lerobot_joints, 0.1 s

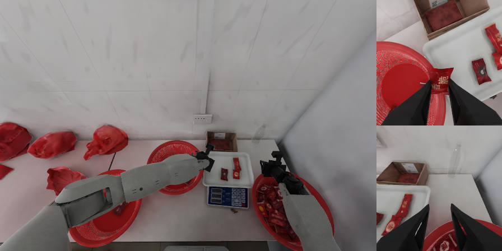R joints 17 -18 -6 102 -17 -31 2, 528 -367 182, 82 0 -57, 0 -100 0, 45. L joints 42 29 -80 -91 88 38 -45, 540 -34 150, 40 -20 -90, -48 -88 -2, 33. Torso joints -113. Base. Camera 159 61 912, 66 0 -75, 0 -100 0
{"right_j1.pos": 16.7, "right_j2.pos": -18.0, "right_j3.pos": -6.1, "right_j4.pos": 102.3, "right_j5.pos": -17.5, "right_j6.pos": -31.4, "right_j7.pos": 2.4, "right_grip.pos": 50, "left_j1.pos": 42.3, "left_j2.pos": 29.0, "left_j3.pos": -80.1, "left_j4.pos": -90.7, "left_j5.pos": 87.7, "left_j6.pos": 38.3, "left_j7.pos": -45.1, "left_grip.pos": 37, "t1.pos": -112.5, "forward.pos": 0.0, "left.pos": 0.0, "turn_left.pos": 0.0}

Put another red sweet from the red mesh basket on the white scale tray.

{"right_j1.pos": 16.7, "right_j2.pos": -18.0, "right_j3.pos": -6.1, "right_j4.pos": 102.3, "right_j5.pos": -17.5, "right_j6.pos": -31.4, "right_j7.pos": 2.4, "right_grip.pos": 51, "left_j1.pos": 42.0, "left_j2.pos": 24.3, "left_j3.pos": -78.5, "left_j4.pos": -86.5, "left_j5.pos": 91.5, "left_j6.pos": 38.0, "left_j7.pos": -50.0, "left_grip.pos": 29, "t1.pos": -112.5, "forward.pos": 0.0, "left.pos": 0.0, "turn_left.pos": 0.0}
